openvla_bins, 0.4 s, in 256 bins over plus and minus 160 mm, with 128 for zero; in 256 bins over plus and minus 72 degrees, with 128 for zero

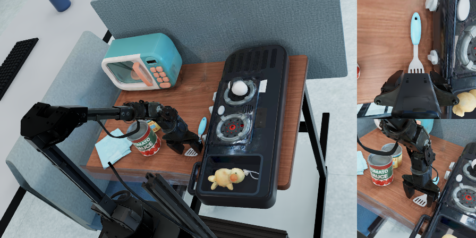R 27 74 934, 52 57 64, 80 -6 -60, 50. Camera 743, -40 -59 -71

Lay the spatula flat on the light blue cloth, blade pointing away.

131 132 133 128 128 128 253
